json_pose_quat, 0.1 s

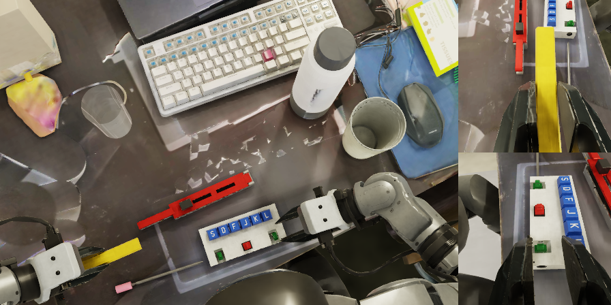R 141 -79 59, -2 86 -51, 100 1 -1, 23. L 181 204 119, 5 -79 -61, -100 -8 2, 18. Camera 108 26 984, 19 -6 -98, -30 -95 0
{"right": {"position": [0.141, -0.079, 0.059], "rotation": [0.355, -0.611, -0.617, -0.346], "gripper": 0.023}, "left": {"position": [0.181, 0.204, 0.119], "rotation": [0.305, 0.663, -0.605, 0.319], "gripper": 0.018}}

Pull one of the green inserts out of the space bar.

{"right": {"position": [0.140, -0.078, 0.059], "rotation": [0.358, -0.610, -0.617, -0.345], "gripper": 0.022}, "left": {"position": [0.184, 0.228, 0.113], "rotation": [0.298, 0.668, -0.599, 0.325], "gripper": 0.003}}
